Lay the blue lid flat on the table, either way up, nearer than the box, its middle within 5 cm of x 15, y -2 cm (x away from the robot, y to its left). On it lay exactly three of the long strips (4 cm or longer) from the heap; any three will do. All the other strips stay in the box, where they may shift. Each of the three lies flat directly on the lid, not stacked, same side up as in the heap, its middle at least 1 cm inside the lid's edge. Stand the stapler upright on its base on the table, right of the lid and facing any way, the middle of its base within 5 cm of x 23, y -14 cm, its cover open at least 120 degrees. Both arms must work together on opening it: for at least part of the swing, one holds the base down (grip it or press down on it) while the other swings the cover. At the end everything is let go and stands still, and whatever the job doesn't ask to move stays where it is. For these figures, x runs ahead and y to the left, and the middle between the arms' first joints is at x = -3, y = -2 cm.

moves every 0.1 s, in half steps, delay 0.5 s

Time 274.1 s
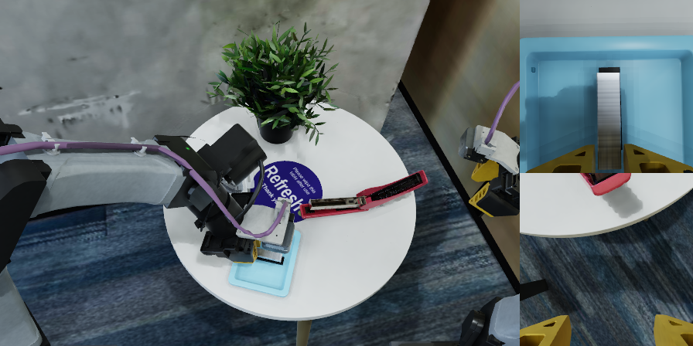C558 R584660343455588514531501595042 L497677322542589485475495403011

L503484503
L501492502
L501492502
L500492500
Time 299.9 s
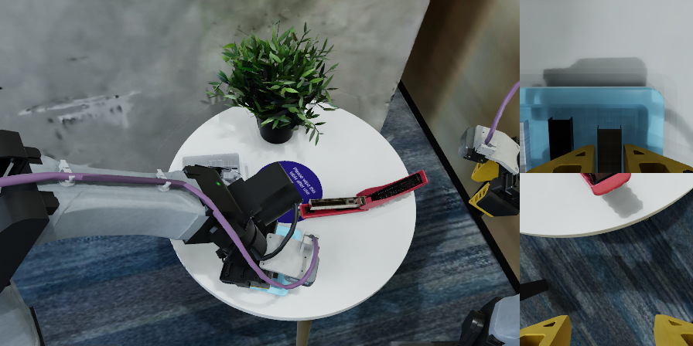C558 R584660343455588514531501595042 L503678313533594494476502403011

L501506502
L501504502
hold
hold
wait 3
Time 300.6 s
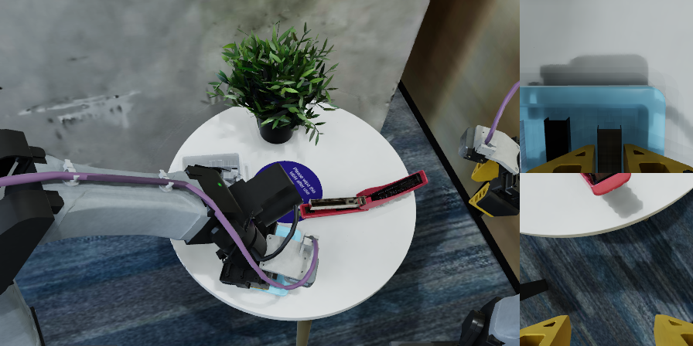C558 R584660343455588514531501595042 L503679313532595493476501403011

hold
hold
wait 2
L497500499500502500514
hold
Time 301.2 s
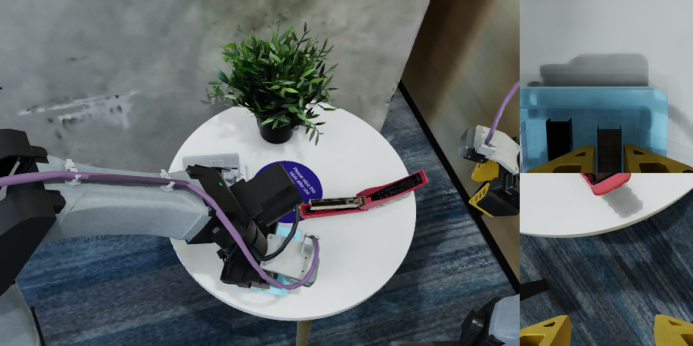C558 R584660343455588514531501595042 L503679313532595494476502403011

hold
L497500499498500501491
L497500499498500501491
L499500498498500501495
hold
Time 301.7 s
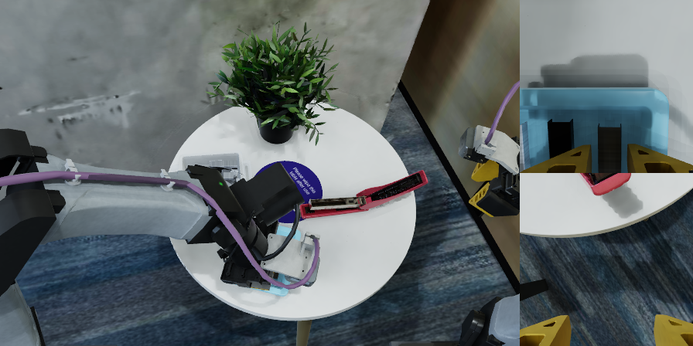C558 R584660343455588514531501595042 L503679313532595494476502403020

hold
hold
L505466503503500491500
L511432507511500482500
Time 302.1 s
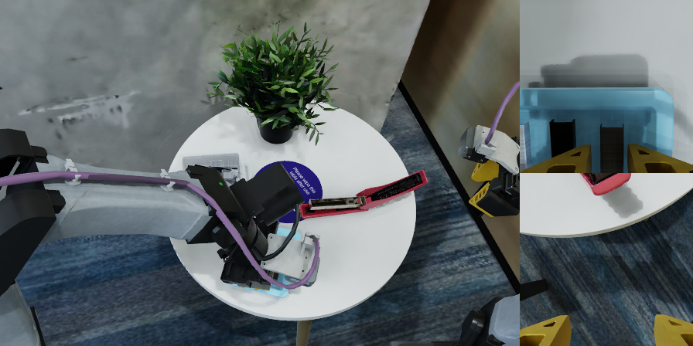C558 R584660343455588514531501595042 L503679313532595494476502403016

L513416508513500477500
L513404508514500474500
L479420507509496482500
L445440506502492493500
L430458500496492501500
L408472497492490509500
L399482490489490512500
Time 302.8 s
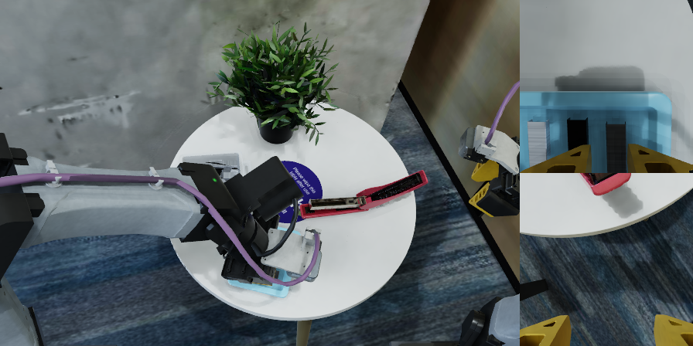C558 R584660343455588514531501595042 L505673314537593497476507403016

L404488484489490512500
L401486483489490510500
L397486482487490511500
L405492481486492509500
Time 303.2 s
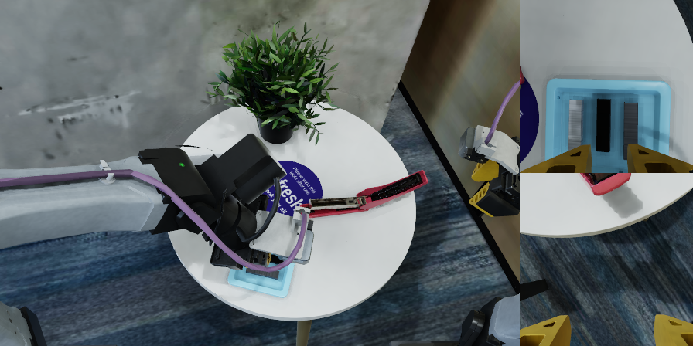C558 R584660343455588514531501595042 L501662317543590502480512403016

L404502478486492509500
L407514474486494509500
L411518473486494509500
L439512474487496504500
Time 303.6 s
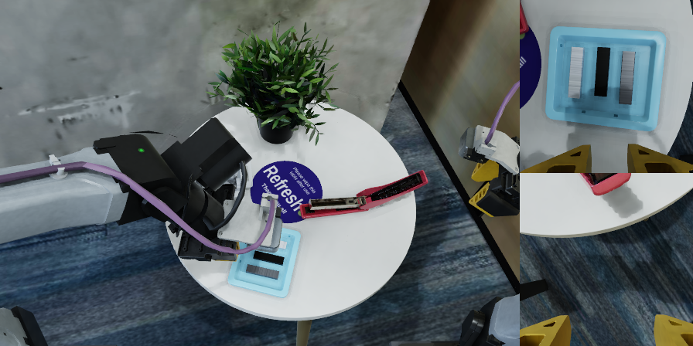C558 R584660343455588514531501595042 L489659318539592503486509401016

L451512474488498502500
L456512475490498501500
L452514476490498501500
L458510476492498501500
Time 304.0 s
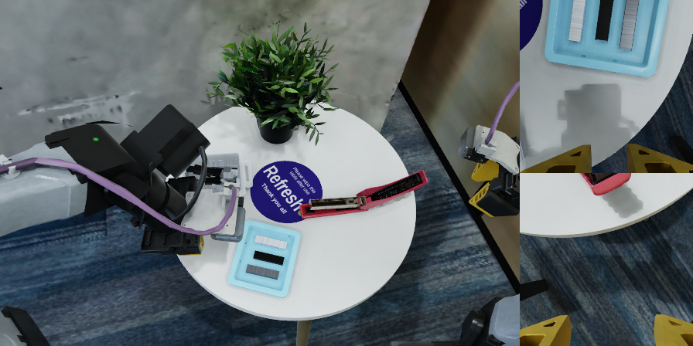C558 R584660343455588514531501595042 L476658319534594503493506400016

L464510476492500501500
L468510475491500499500
L468510475491500499500
L468510475491500499500
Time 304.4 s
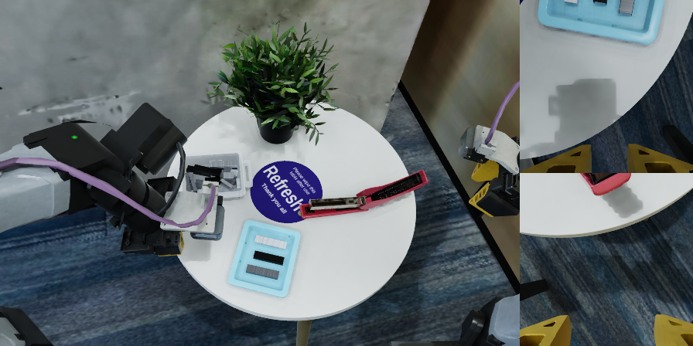C558 R584660343455588514531501595042 L469659319532595502496504400016

L470510474491500499500
L477508474491500499500
L482506472491500499500
L487506473493500498500
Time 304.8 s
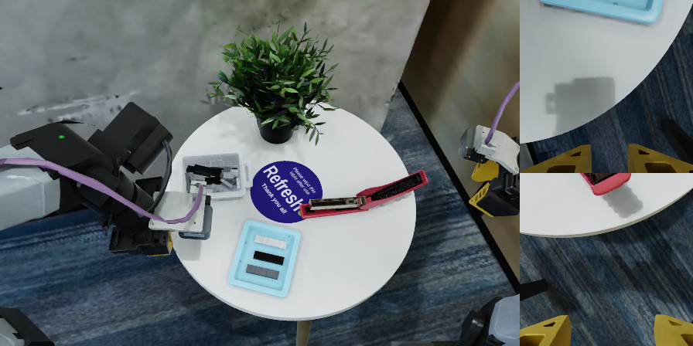C558 R584660343455588514531501595042 L465660320531595502498503400016

L489506474493500498500
L489506474493500498500
L489504474493500498500
L489506474493500498500
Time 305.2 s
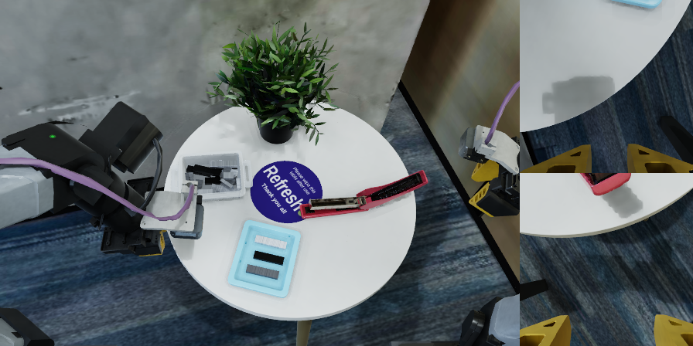C558 R584660343455588514531501595042 L463660320530595502499502400016

L489506474493500498500
L489506474493500498500
L489506474493500498500
L489504474493500498500
L491502480493500498500
L496502487
L497502491
L496502493
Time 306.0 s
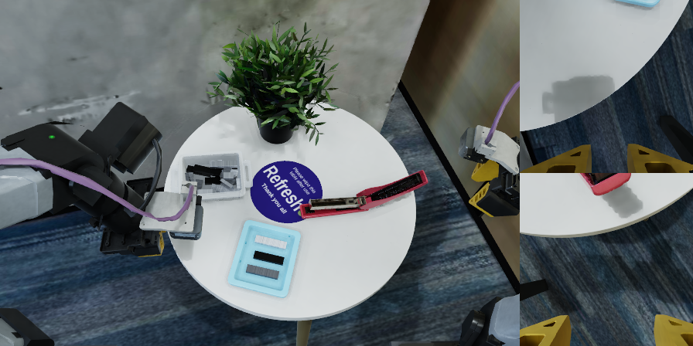C558 R584660343455588514531501595042 L462661320530595502499502400016

L496502493
L496502493
L496502493
L496502493
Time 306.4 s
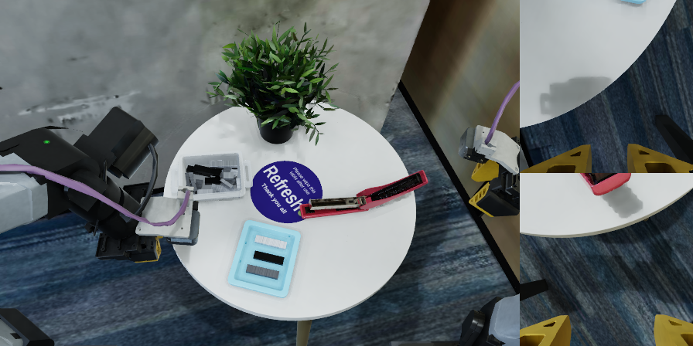C558 R584660343455588514531501595042 L462661318530595500498501400016

L498502494
L498502494
L499502496
L499502496
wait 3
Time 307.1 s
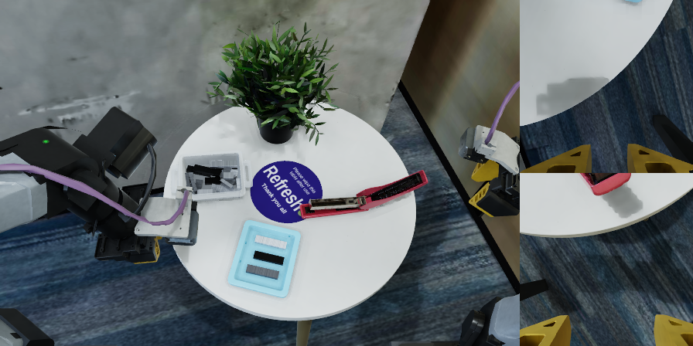C558 R584660343455588514531501595042 L461661317531595499499499400016

hold
hold
hold
hold
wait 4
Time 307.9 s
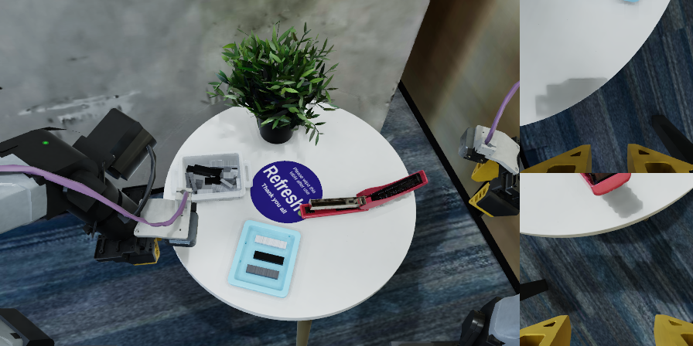C558 R584660343455588514531501595042 L461661317531595499498499400016

hold
hold
hold
hold
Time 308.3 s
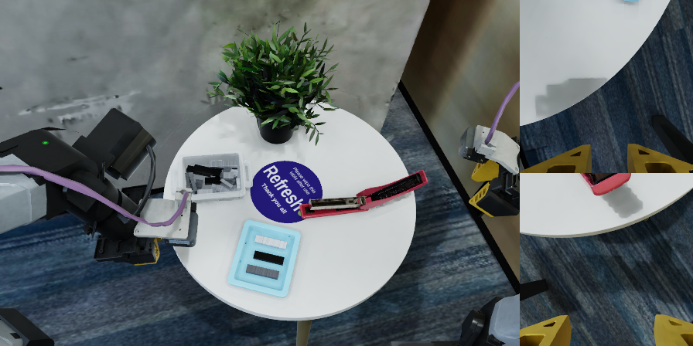C558 R584660343455588514531501595042 L461661317531595499498499400016

hold
hold
hold
hold
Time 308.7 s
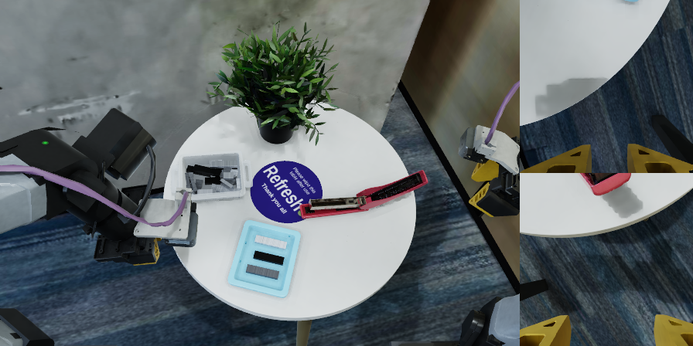C558 R584660343455588514531501595042 L461661317531595499498499400016

done
